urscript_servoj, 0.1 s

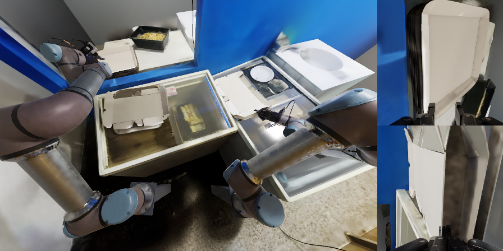R joints 36 -51 110 -132 -24 163, 615 -518 23, 67 64 -39, -30 -25 -92, 2. L joints 109 -47 62 -155 -108 87, 857 654 286, 79 -6 -61, 61 27 75, 30. Camera 99 15 749, 46 2 -89, 2 -100 -1
servoj([0.6256, -0.8858, 1.9212, -2.3092, -0.4256, 2.8533]) # right
rq_move(250) # right
servoj([1.9059, -0.8195, 1.0893, -2.7064, -1.8864, 1.5215]) # left
rq_move(169) # left

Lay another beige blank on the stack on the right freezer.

servoj([0.6264, -0.8755, 1.9224, -2.3203, -0.4245, 2.8528]) # right
rq_move(254) # right
rq_move(168) # left
